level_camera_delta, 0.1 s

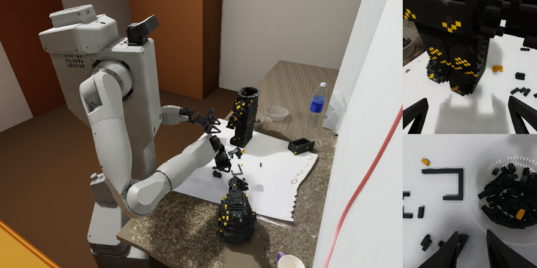R 130 880 973, 38 90 20, 16 15 -97, 32. L 107 842 1302, 92 38 -6, -7 2 -100, 89. Camera 964, 0 56 83, 100 0 0

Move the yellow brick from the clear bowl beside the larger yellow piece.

R511515468493513504499 L500500503500500500500
